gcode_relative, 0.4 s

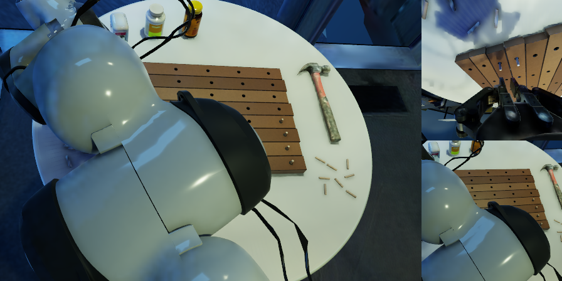R 591 156 91, -16 -58 -80, 96 -28 2, 18. Camera 105 192 850, 48 -22 -85, -6 -98 21

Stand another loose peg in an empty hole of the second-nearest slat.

G91 G1 X-9.1 Y15.5 Z1.1 A14.6 B-3.7 C1.5 S17.9
